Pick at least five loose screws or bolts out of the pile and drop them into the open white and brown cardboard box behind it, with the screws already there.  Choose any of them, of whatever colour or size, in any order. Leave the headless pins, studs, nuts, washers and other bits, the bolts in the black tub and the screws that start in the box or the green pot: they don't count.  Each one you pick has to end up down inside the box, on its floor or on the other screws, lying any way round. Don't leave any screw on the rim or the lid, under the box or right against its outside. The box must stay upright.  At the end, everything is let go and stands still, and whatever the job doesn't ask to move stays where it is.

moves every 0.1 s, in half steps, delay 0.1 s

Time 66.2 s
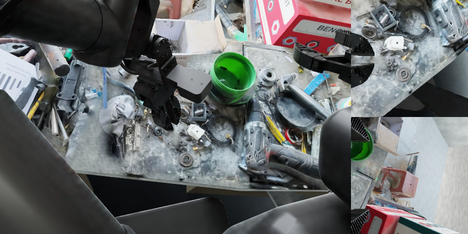C565 R592616354470557577593498537106e678610275 L525666317536590474440501420013e459549291

L498514487
L500512492500504502500
L501506494
L501504496
hold
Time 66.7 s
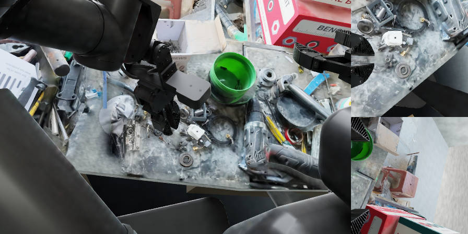C565 R592616354470557577593498537106e678610275 L525668316535590473438500421013e459550292

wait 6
L500510498
L503516496
L503518494
L503516494
L503514496
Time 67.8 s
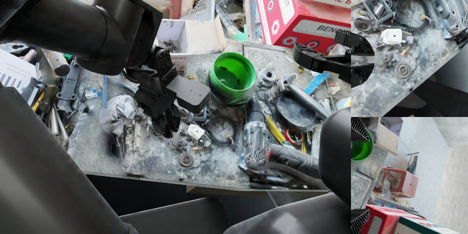C565 R592616354470557577593498537106e678610275 L526671315535590473438500422013e460552294

L503514496
L503514496
L503510496
hold
hold
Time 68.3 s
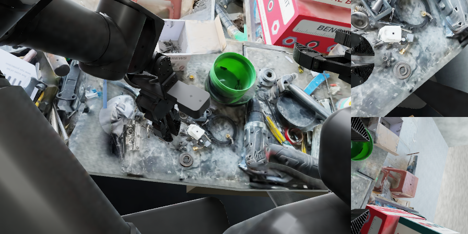C565 R592616354470557577593498537106e678610275 L527674314534590473438500422013e460553294

hold
hold
L500500500500498500487
L500500500500498500487
L498500500498500500493
hold
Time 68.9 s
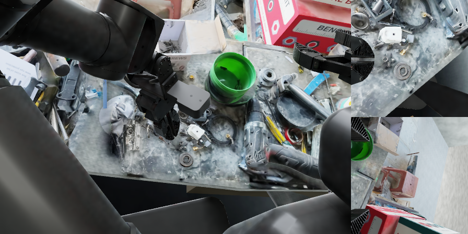C565 R592616354470557577593498537106e678610275 L527674314535590473438500421005e460553294

hold
hold
hold
L500486500
L500472500
L503444529500488498496
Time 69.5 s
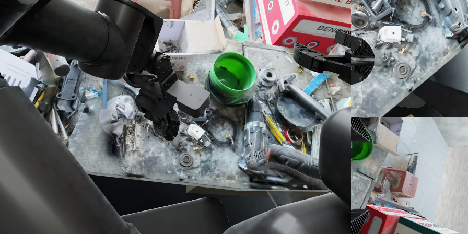C565 R592616354470557577593498537106e678610275 L526671314535590472438499421005e460552293

L504424556500476498496
L503432570503476496496
L503452572503480496496
L501462569502480498496
L504474545502488498496
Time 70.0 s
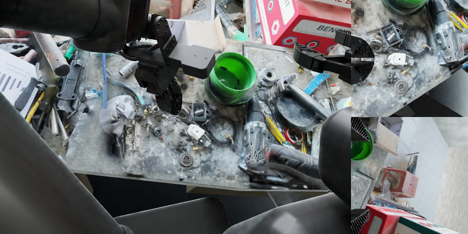C565 R592616354470557577593498537106e678610275 L527657329542589480457500410005e459547291

L503478547502488498496
L505476560500484498496
L505472572501482496496
L505482546500488498496
L503484547502488498496
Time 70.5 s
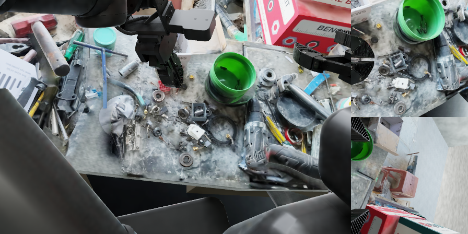C565 R592616354470557577593498537106e678610275 L527653343546588486470500405005e461547292

L507480560501484496496
L504478574501480496496
L505486546500488498496
L505490546500488498496
L506490562500484498496
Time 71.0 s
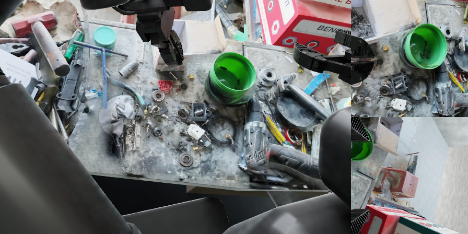C565 R592616354470557577593498537106e678610275 L527649357549587493485500401005e464550296

L504490574500482498496
L505492546500490498496
L505508546500488498496
L509520559501482496496
L509524561501480496496
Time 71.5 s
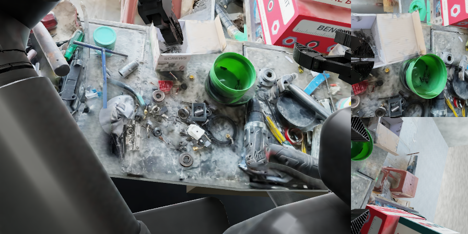C565 R592616354470557577593498537106e678610275 L528651372551586500500500400005e468555300

L505514536500488498496
L508520514
L509528506
L508532502500500500496
L506526503
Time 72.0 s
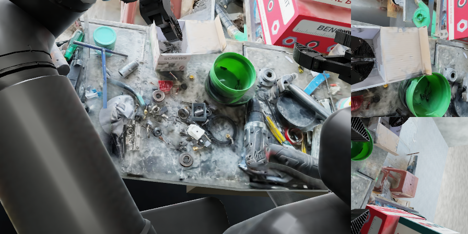C565 R592616354470557577593498537106e678610275 L529658375552586502504500400005e471561302

L504520503502498500496e496522501
L504516503e492520498
L508510502
L507510503
L503512505
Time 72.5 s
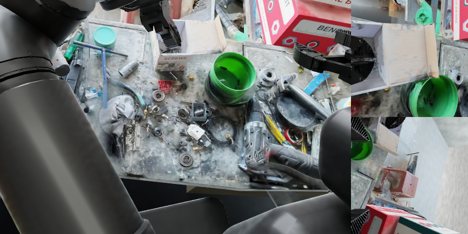C565 R592616354470557577593498537106e678610275 L529663375551586503506500400005e471564303

L506512503
L506506503
L506500503
L504496503
L504496503
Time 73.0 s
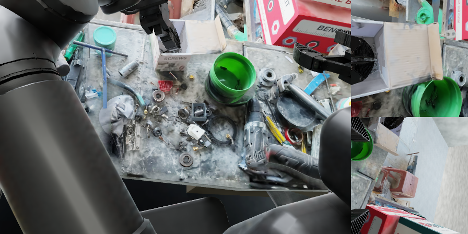C565 R592616354470557577593498537106e678610275 L529664375552586503506500400005e471566303

L504496503
L504496501
L502498500
L502498500
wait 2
L502496500500498498514
L502496500500498498509
L498496500498498500506
hold
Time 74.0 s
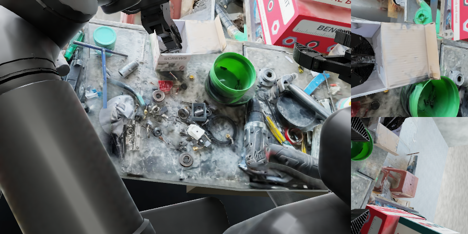C565 R592616354470557577593498537106e678610275 L529664375552585503506500400013e471564303

hold
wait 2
L496464499500504500500
L494428499
L494422491504518501500
L497438475504532503500
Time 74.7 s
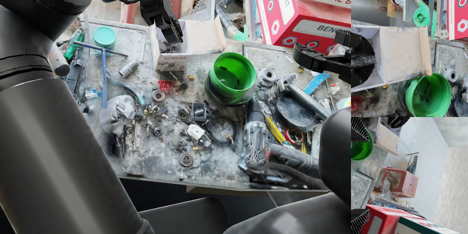C565 R592616354470557577593498537106e678610275 L529651373552586498495501400013e469559301

L498468455501534504500
L499488443501534504500
L499502433501534504500
L500506435501534504500
L500518435499536504500
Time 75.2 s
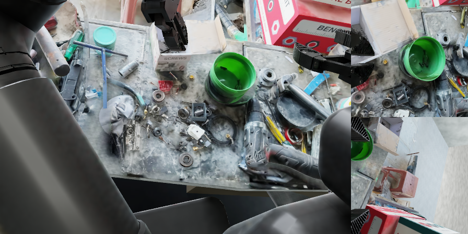C565 R592616354470557577593498537106e678610275 L530649358546588484464502407013e468555300

L501528439501536504500
L501538441501534504500
L501542441499534504500
L502544447499534504500
L502542456499528504500
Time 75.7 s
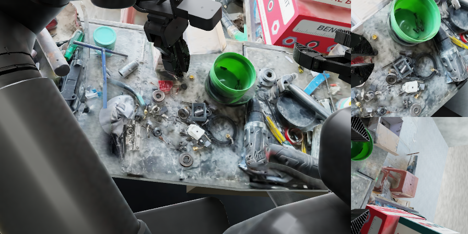C565 R592616354470557577593498537106e678610275 L530656346537589474439502421013e468557300

L502534468498520502500e501528506
L500530478498516502500e499530506
L503526486500510500500
L502524490500508500500
L502520490500508500500
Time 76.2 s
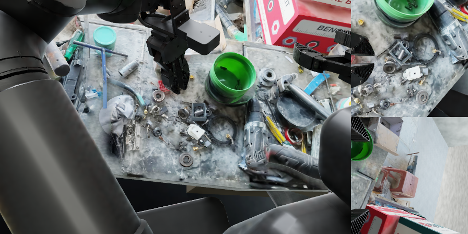C565 R592616354470557577593498537106e678610275 L530663341532590469429500429013e469562302

L500518492500506500500
L500518492500506500500
L500518492
L500518492500506502500
L499514494
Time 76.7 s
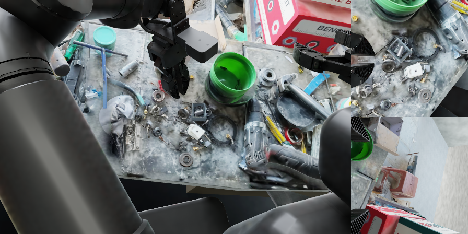C565 R592616354470557577593498537106e678610275 L530667339530590468426500433013e470565302

L499508494e494514499
L499504496e491512496
L500502498
hold
L498504498
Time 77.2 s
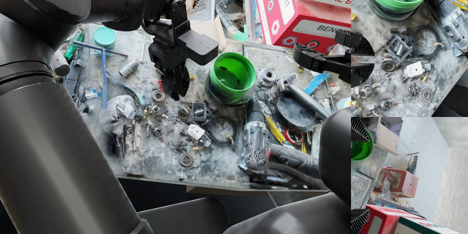C565 R592616354470557577593498537106e678610275 L530668339529590467425500434013e469566302

hold
hold
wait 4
L502508498
L503516496
L503518494
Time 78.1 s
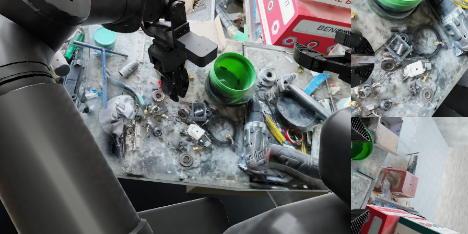C565 R592616354470557577593498537106e678610275 L530669338529590467425500434013e470567303

L505516495
L505516495
L503516494
L503516494e496518499
L503510496e494516497
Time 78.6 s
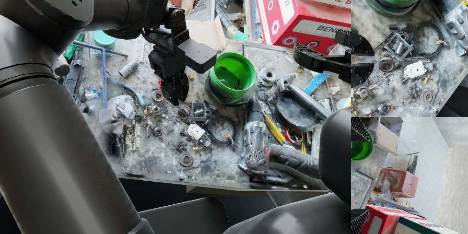C565 R592616354470557577593498537106e678610275 L531674337529590467425500434013e470569303

L505502497
hold
hold
hold
L500502498500500500487
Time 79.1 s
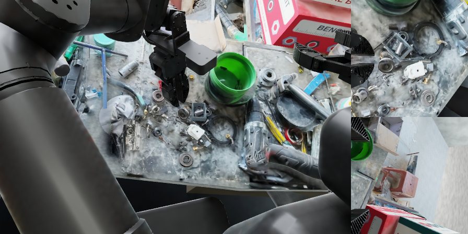C565 R592616354470557577593498537106e678610275 L532674337529590467425500434010e469571303

L498502498500500500487
L498502500500500500493
hold
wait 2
L498486500
L498472500
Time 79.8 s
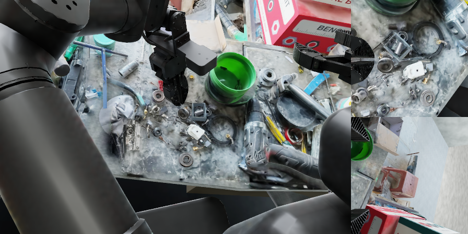C565 R592616354470557577593498537106e678610275 L531673337529590467425500434005e469568302

L499436524503486505496
L500408545508472510496
L496402573512468510496
L495412589512466512496
L494440586510470510496
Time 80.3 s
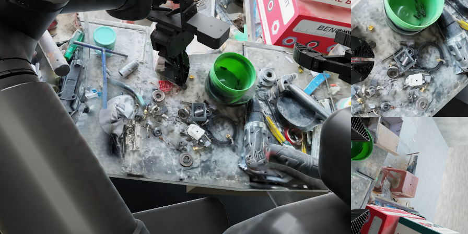C565 R592616354470557577593498537106e678610275 L529655351526594480445497416005e469558301

L499458577511478508496
L497470571509478508496
L503476547505488505496
L501492549505486505496
L498508565507480505496
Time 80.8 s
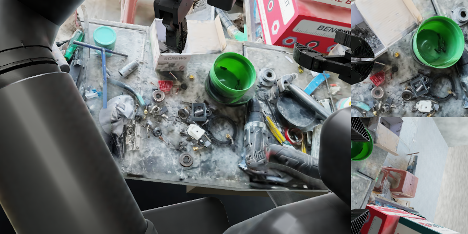C565 R592616354470557577593498537106e678610275 L527650365522597488458499409005e474555303

L499514567507478505496e531532520
L502508543503486505496
L509518516502494500496
L509528508
L506532503500498500496
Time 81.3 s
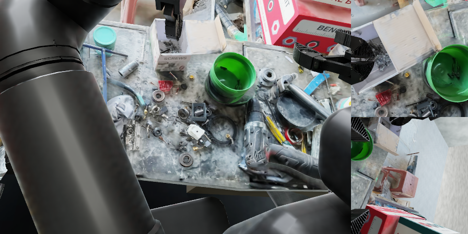C565 R592616354470557577593498537106e678610275 L526657374520598494469500405005e479561306

L506526503
L506520503502498500496e496524501
L504516503e494524501
L510510500
L507508503
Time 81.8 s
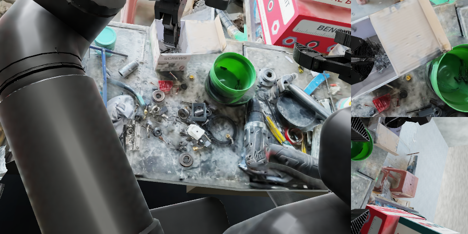C565 R592616354470557577593498537106e678610275 L526662374519598494470500405005e479566306

L505508505502498500496
L507510503
L506506501e498516500
L506502503e496514499
L508496502
